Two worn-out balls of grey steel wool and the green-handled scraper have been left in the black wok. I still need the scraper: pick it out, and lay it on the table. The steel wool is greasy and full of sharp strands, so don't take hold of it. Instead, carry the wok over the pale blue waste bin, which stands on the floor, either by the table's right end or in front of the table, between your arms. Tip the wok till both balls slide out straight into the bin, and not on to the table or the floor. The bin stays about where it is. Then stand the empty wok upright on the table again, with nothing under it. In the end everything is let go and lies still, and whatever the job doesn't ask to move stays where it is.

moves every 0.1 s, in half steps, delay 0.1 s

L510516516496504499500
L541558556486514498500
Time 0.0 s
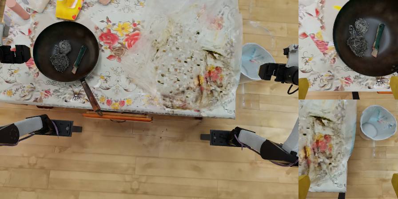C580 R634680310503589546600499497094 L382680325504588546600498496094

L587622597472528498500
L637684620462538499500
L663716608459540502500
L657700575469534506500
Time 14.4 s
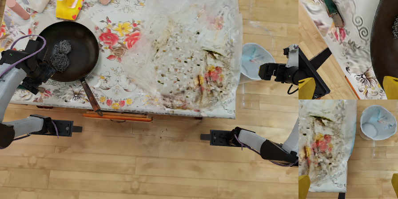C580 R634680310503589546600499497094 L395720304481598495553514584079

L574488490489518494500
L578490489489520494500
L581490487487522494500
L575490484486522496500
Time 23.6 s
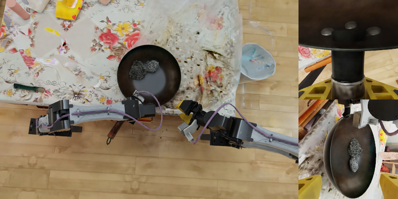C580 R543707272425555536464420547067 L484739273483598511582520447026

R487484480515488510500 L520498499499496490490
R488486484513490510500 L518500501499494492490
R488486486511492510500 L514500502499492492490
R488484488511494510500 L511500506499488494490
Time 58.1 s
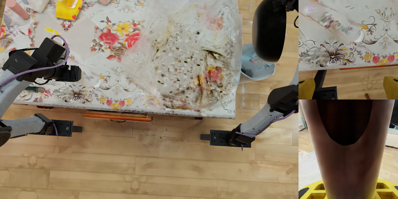C580 R639662390463524590592497539023 L427699308513597519599488494079

R409484475503486476490
R413492470500488474490
R416500464498490471490
R428504464496492473490
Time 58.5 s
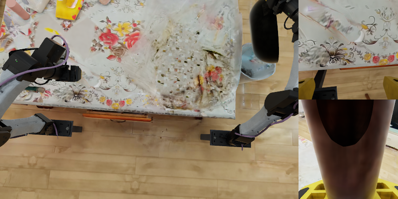C580 R625664386461532587588483545023 L427699308513597519599488494079

R437520461490496472490
R447530462488498474490
R456538466486500474490
R473530478488502482490
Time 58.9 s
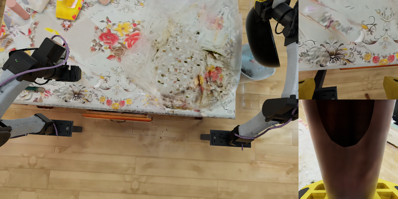C580 R615668379464543583583474549023 L427699308513597519599488494079

R487530494491500491490
R495530507492500497490
R494532511
R492534515494498499490
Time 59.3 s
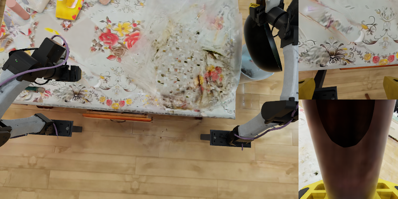C580 R614671377466548581582473550023 L427699308513597519599488494079

R492538515494498501490
R490534517494496501490
R489538519494496501490
R487542520492496503490
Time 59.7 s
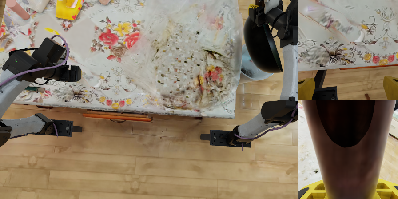C580 R614672377467549580582473551023 L427699308513597519599488494079

R489548523492496503490
R489548523492496503490
R489548523492498503490
R489546523492498503490
R489546523492498503490
R489544523492498503490
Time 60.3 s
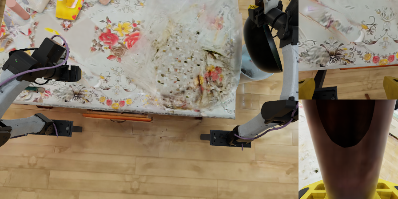C580 R614673377466550580582473551023 L427699308513597519599488494079

R489544523492498503490
R491542523492498503490
R491542523492498503490
R491542523492498503490
R491542523492498503490
R491542521492498503490
R491540521493498503490
R496528516
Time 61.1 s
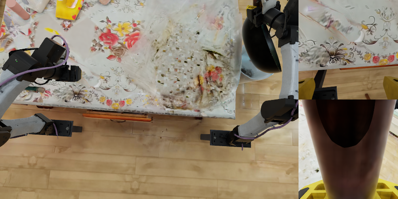C580 R613677378466552578581475553023 L427699308513597519599488494079

R497514510
R499508508
R499510510
R499508510
R499508508
R499508508
R499508508
R499508508
R499508508
R499508508
R499510508
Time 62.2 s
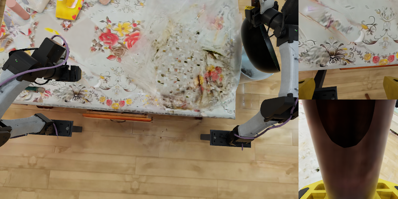C580 R612677379466552578581475553023 L427699308513597519599488494079

R499510506
R499510504
R498508502
R498506502
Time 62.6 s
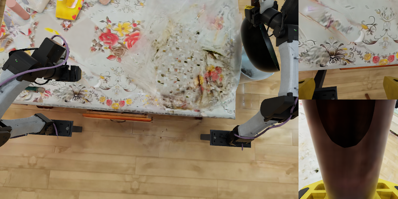C580 R613678379466552578581474552023 L427699308513597519599488494079

R498506502
R498506502
R498506502
R498506502
R498504500
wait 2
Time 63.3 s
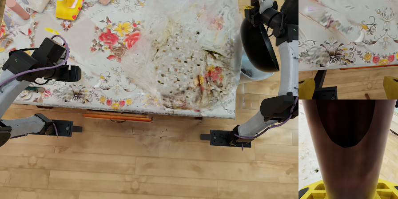C580 R613678380466552578581475552023 L427699308513597519599488494079

hold
R488476498511498491490
R476452499525496479490
R451448501534490471490
R434438499542486463490
R424438493544482460490
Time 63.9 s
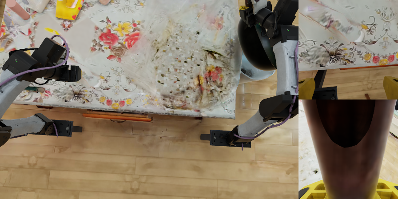C580 R605682381465552578576467555023 L427699308513597519599488494079

R425434487546482460490
R432432484548482460490
R439430485550484461490
R444430484552486459490
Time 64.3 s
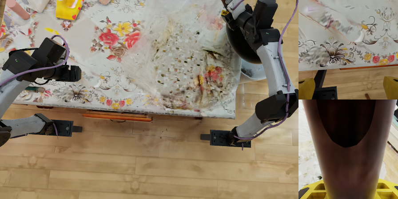C580 R588688380460550577563454563023 L427699308513597519599488494079

R446430484552488459490
R444428480554488459490
R446424480556488461490
R449424477558488462490
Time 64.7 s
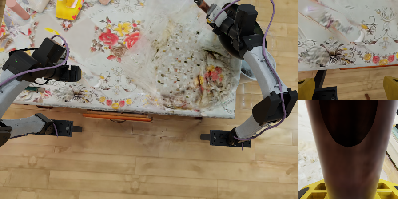C580 R575694376457550575549443566023 L427699308513597519599488494079

R453422477558488462490
R457422478560488462490
R459422478560490464490
R463422475562490464490
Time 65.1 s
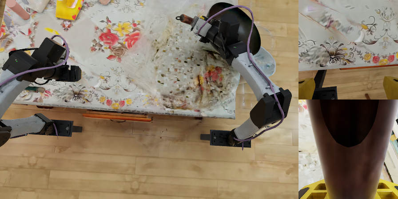C580 R562701370453549574534433566023 L427699308513597519599488494079

R463422475562492464490
R465424473562492464490
R467424473564492465490
R472422472565492467490
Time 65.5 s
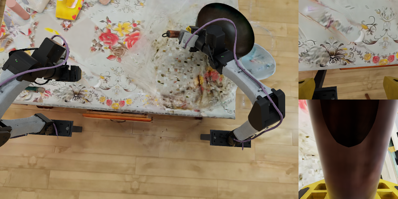C580 R550708362450549571520426564023 L427699308513597519599488494079

R474422472565492467490
R476420472567492467490
R476420472569494467490
R479428475569494469490
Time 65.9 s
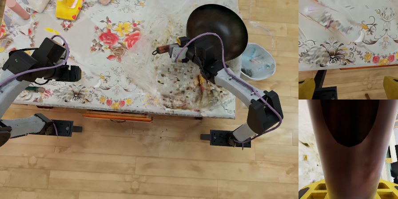C580 R541715352446548569505420560023 L427699308513597519599488494079

R483436479567496469490
R491446489563498470490
R499458496559500472490
R506472501555502471490
